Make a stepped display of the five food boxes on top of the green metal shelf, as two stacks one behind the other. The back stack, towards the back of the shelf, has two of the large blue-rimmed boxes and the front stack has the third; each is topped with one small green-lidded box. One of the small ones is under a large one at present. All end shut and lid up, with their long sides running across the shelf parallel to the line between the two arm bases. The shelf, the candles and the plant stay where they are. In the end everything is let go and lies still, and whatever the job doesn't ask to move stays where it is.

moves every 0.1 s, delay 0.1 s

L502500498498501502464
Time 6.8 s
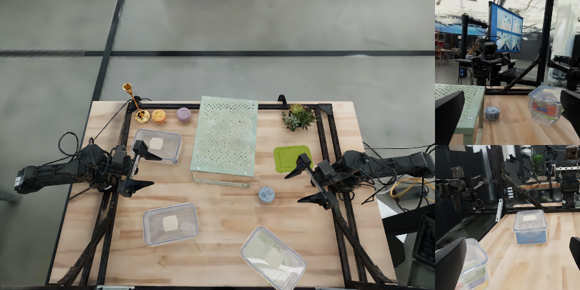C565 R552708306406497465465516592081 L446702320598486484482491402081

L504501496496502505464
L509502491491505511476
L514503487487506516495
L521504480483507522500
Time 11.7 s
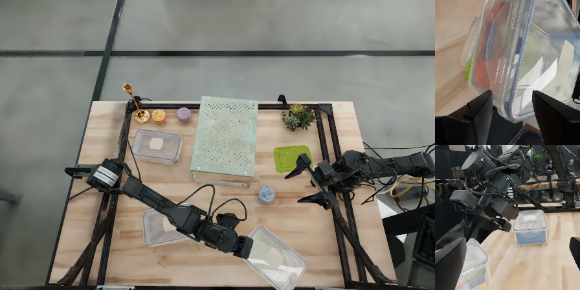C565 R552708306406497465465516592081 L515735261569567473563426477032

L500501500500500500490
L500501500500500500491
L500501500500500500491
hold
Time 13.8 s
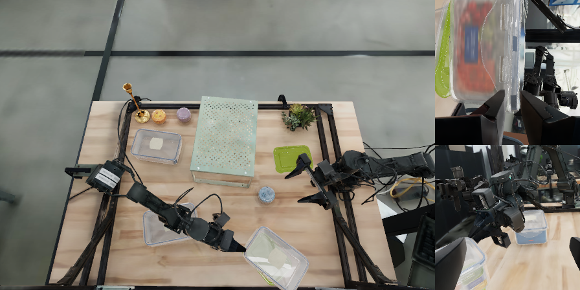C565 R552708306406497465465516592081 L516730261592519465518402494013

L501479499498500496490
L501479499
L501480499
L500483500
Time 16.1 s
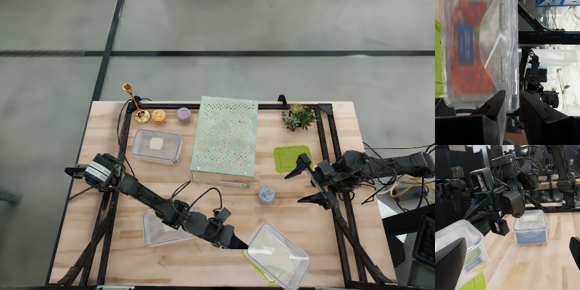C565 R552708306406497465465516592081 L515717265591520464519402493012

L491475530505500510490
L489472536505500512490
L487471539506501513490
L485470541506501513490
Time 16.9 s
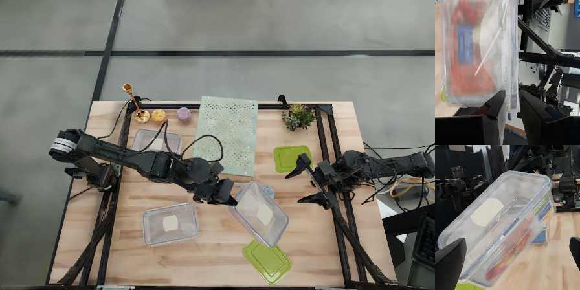C565 R552708306406497465465516592081 L505694296580551469548414482012

L485472546501498503490
L487472547501496500490
L489473548501495498490
L490478551501492498490
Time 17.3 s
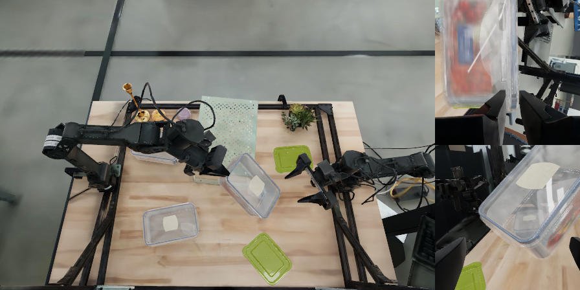C565 R552708306406497465465516592081 L500683315581553473550415485012

L491480552501490498490
L491486554500487500490
L490490555500485501490
L489495555499484501490
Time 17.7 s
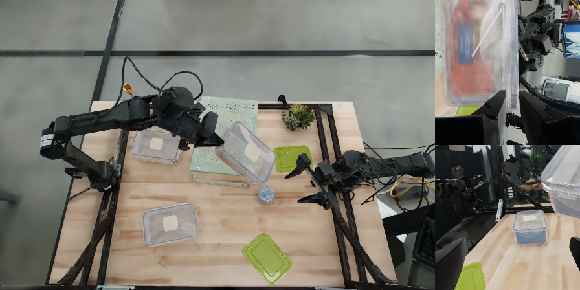C565 R552708306406497465465516592081 L496676336585552488552415493012

L489499555499483501490
L489503555500483499490
L489506555501484496490
L489511552501485492490
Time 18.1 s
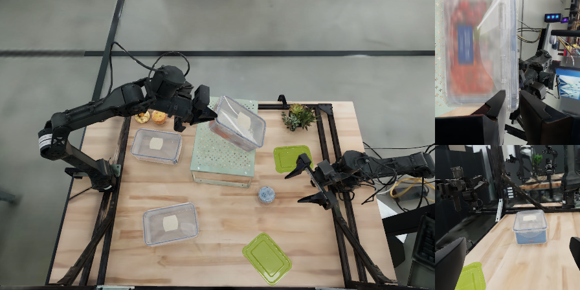C565 R552708306406497465465516592081 L491677359586550508550414505012

L488516548501487489490
L489523537501491487490
L490528528502493485490
L491533516503496484490
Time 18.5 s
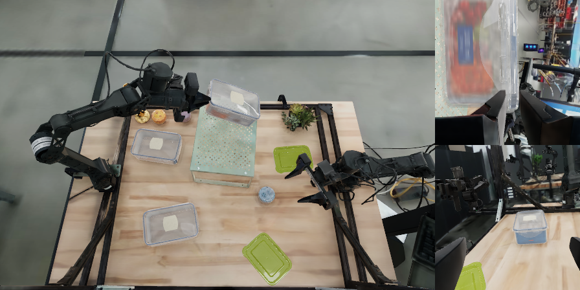C565 R552708306406497465465516592081 L487685375591534522533406509012

L491537508503498484490
L491536501504500485490
L491535498505500485490
L493532497504500488490
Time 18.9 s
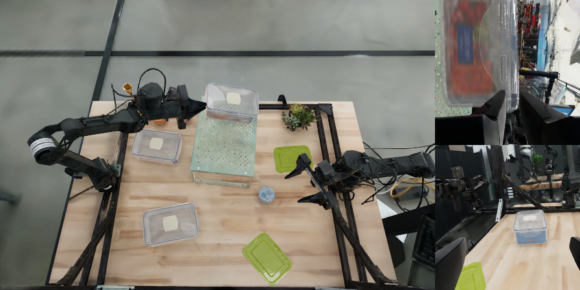C565 R552708306406497465465516592081 L483698377596515525514401505012

L494529498503500489490
L495521498502501491490
L494519498501500494490
L496513498501500496490
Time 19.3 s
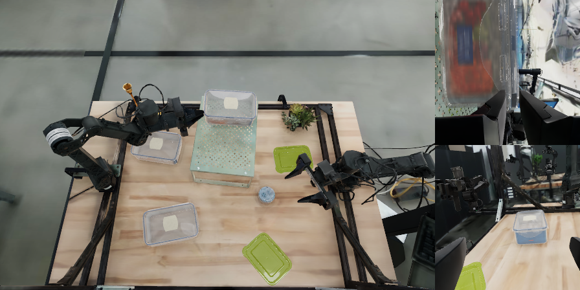C565 R552708306406497465465516592081 L481707376597498526498400500012

L497510499
L498506499
L499504500
L499504500
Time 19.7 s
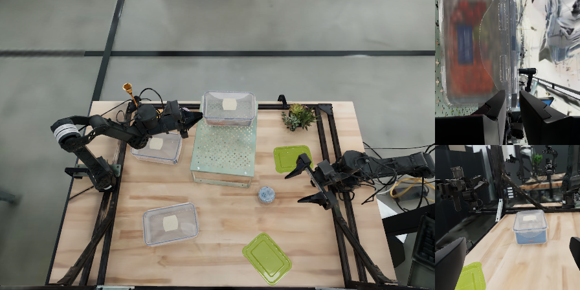C565 R552708306406497465465516592081 L480709375597495526495400499012

L500503499
L500503500
L499504500
L500502500
L500503500
hold
R498500499498500497464 L499502500500500500525
R496501499497500495464 L499502499500500500526
R490501496492500489476 L499503500500500500520
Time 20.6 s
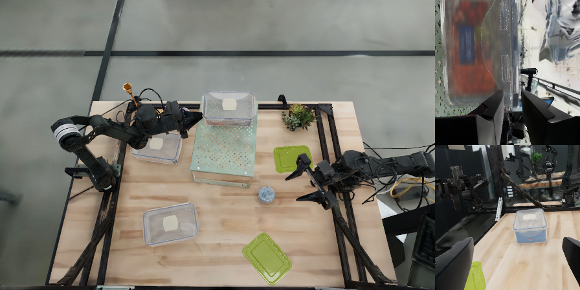C565 R551708306406499465465517592060 L480710375597496526496400499024

R485502495489501483494 L499499500
R476503491484503477500 L495499499
R468506489481505473500 L492499498
R461509486479509471500 L484499496503501503500
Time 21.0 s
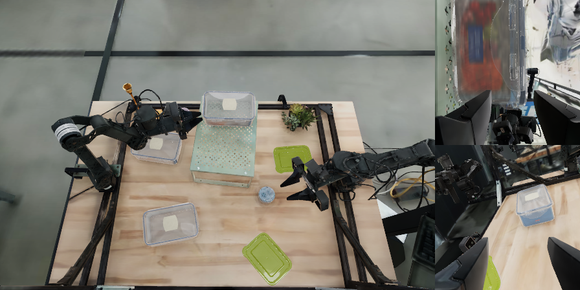C565 R544710303408518466476541588046 L478711375597496526496400500036

R457510485479512471500 L477500495505502506500
R453513483480516473500 L468505495509504512500
R451515483480519475500 L464509495512506517500
R448514480480522478500 L462513494512506519509
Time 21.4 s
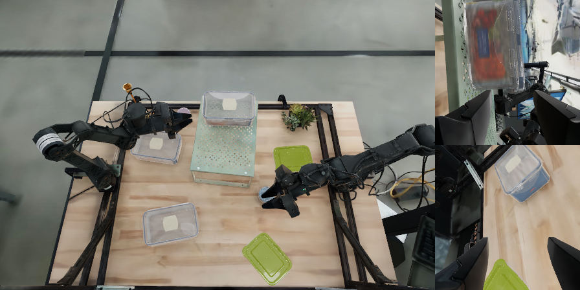C565 R524717296416549476519568571046 L466712373597509521511401489036

R446515480481524480500 L461513494510506518509
R446516478482526484500 L461513493507506517506
R445517478483529487500 L461513494505505516500
R445518478483530491500 L461514493501503515500
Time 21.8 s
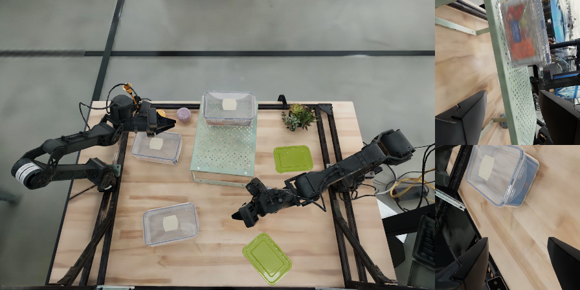C565 R503724287424564491557573539046 L450718370594531514533408478044

R446516478483531495500 L460514492499501514500
R454515482485527498500 L458514491497499514500
R461512484488522501500 L457514490495497514500
R474508489492515501500 L454514489493495514500
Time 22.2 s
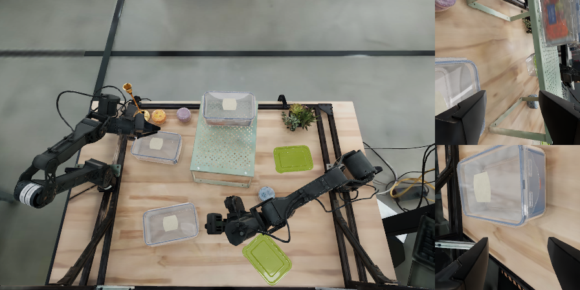C565 R484731279426567507567574500046 L433724366586549512550415483044

R483505494495510501500 L452515488492493515500
R493503498497504501500 L449515486490491516500
R498502499 L447516485489490517500
L454513486489491514500
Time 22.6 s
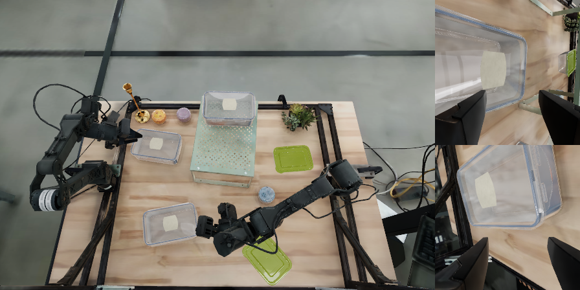C565 R480733277426566510566575490046 L413729360573567513567426502044

L462510488491492512500
L475506492494494507500
L483504495496496505500
L493501499
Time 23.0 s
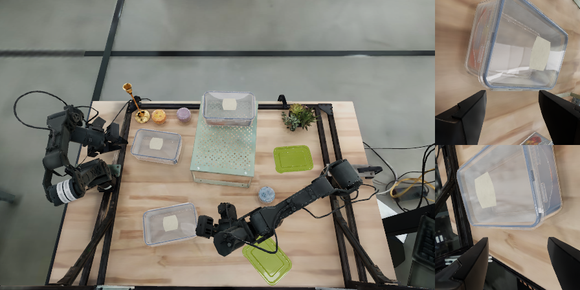C565 R480733277426567510566575490046 L403732356565575511574434514044

L498500500
hold
hold
hold
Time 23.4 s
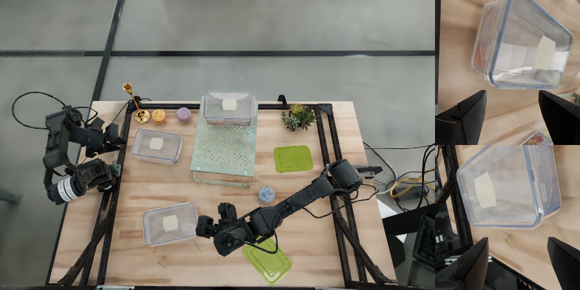C565 R480733277426567510566575491046 L402732355563577511575436515044

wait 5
R499505500
R497507500501500500500
R493518502
R489526502501501499500
R485529503
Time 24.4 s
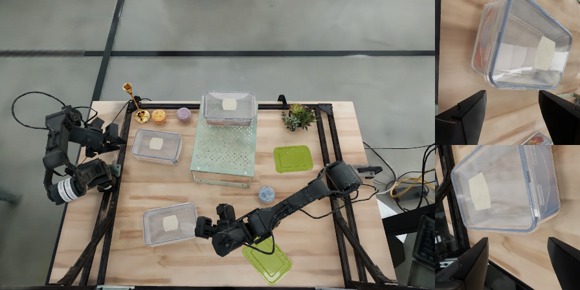C565 R478739278426567511566574491046 L402732355563577511575436515044

R484527503
R487518502
R491511501
R495505501501500500487
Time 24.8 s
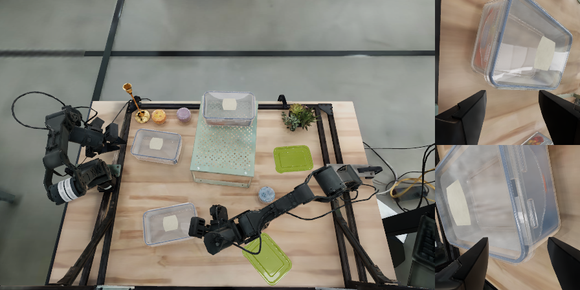C565 R473747279427567512567574491046 L402732355563577511575436515044

R498501500501500500487
R500500500500500500492
hold
hold
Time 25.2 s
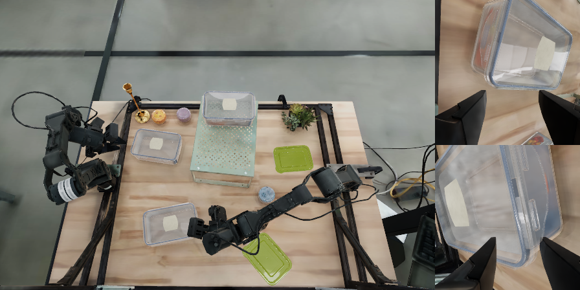C565 R472748279427567512567574492033 L402732356563577511575436515044

hold
R500500500500500500493
R500500500500500500493
hold
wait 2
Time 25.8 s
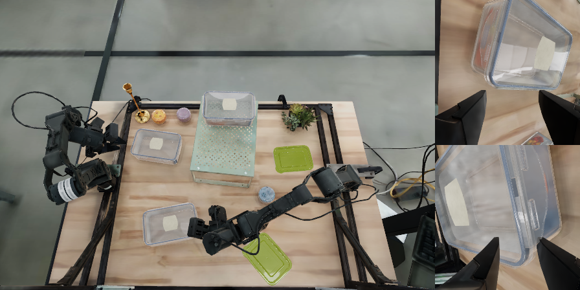C565 R472748279427567512567574492029 L402732356563577511575436515044

hold
R500500500500500500493
R500500500500500500493
R500500500500500500494
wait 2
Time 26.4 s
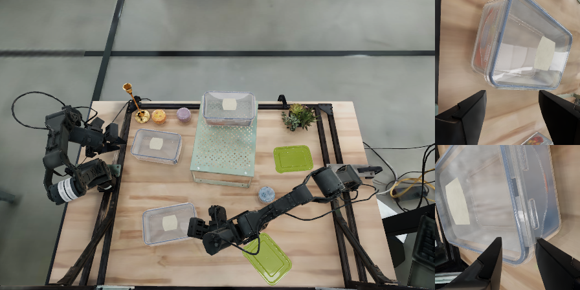C565 R472747279427567512566574491025 L402732356563577511575436515044

hold
R500501500500500500490
hold
R500500500500500500493
R500500500500500499495
R500501500500500499495
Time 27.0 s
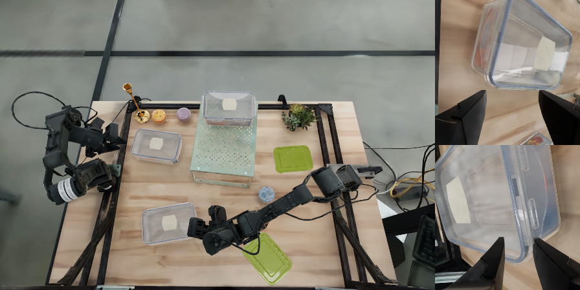C565 R472747278426567512566574491021 L402732356563577511575436515044

R500500500500500500495
R500500500500500502479
R500499500501500503490
R500496499501500507490
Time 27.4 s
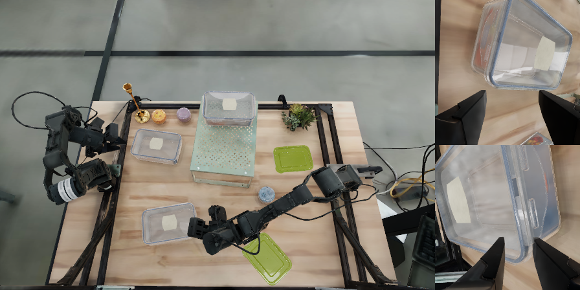C565 R472747278426566512565575491021 L402732356563577511575436515044

R500494500502500510490
R500489501503500515490
R499484501503500519490
R498483500503500520483
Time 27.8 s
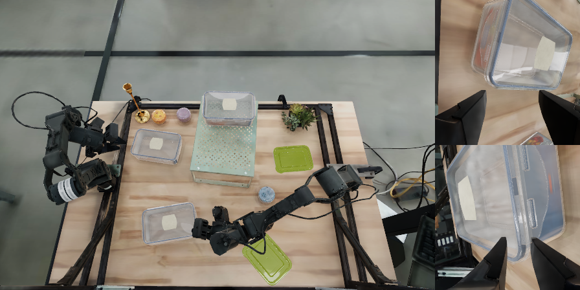C565 R472746279417554514554584494017 L402732356563577511575436515044

R498485500503500520485
R497485500502500517486
R497487500501501515487
R495483500501501511488
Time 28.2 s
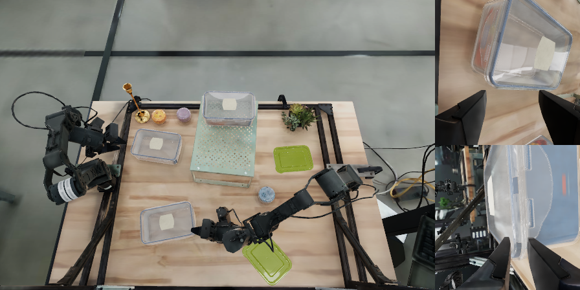C565 R471741279406530515530595498013 L402732356563577511575436515044

R493480501501500508490
R495478500500500504490
R498479501
R499480500
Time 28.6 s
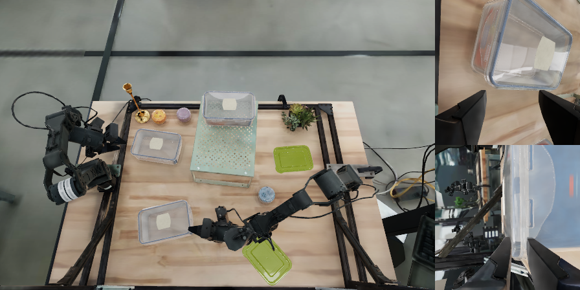C565 R469736279404525515525597499012 L402732356563577511575436515044

R499483500
R499485500
R500486499
R500490499
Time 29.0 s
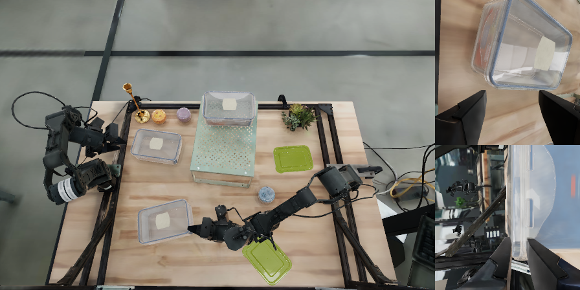C565 R469732279404525515525597499012 L402732355563577511575436515044

R499492500
R499494500
R499493500
R500494499
R499493500
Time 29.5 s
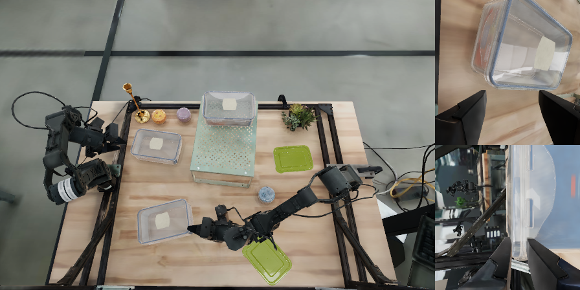C565 R469731279404525515525597499012 L402732355563577511575436515044

R500496500
R500498500
hold
hold
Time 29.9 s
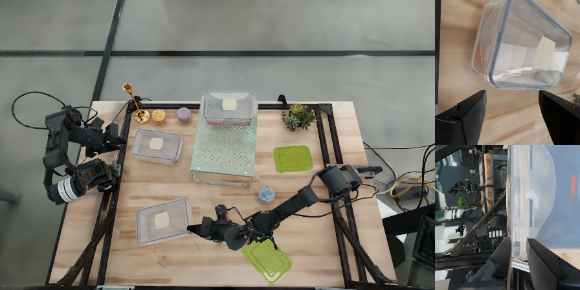C565 R469730279404524515524597499012 L402732355563577511575436515044

hold
R501497502500499498490
R502494503500499497490
R506488507500498494490
R509484510499498492490
R514476516499496488490
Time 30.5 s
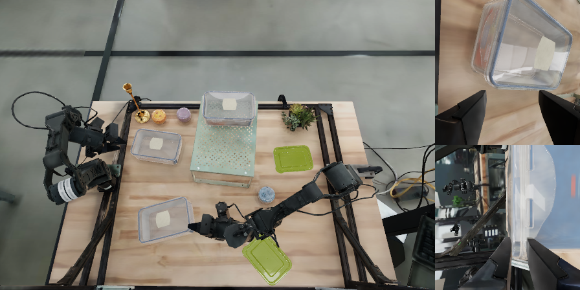C565 R471726281406531513531595499012 L402732355563577511575436515044

R517470520499494485490
R522463523498493485490
R525460525498492486490
R526458527500493491490
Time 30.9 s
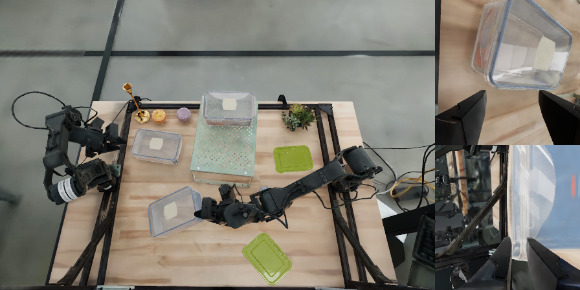C565 R479711290413549504549587499012 L402732355563577511575436515044

R526458527501494495490
R527458527501496498490
R527457528500497499490
R529459529
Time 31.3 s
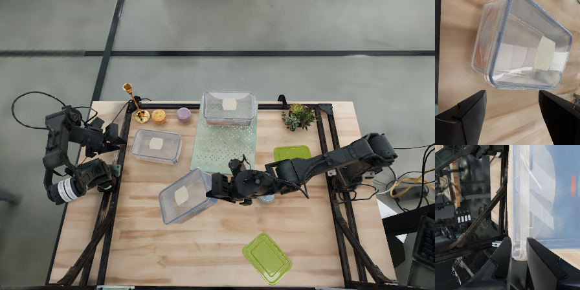C565 R488696300415553499553585502012 L402732355563577511575436515044

R529460531500499501490
R530466532500503501490
R531471534501506501490
R531484536501512501490
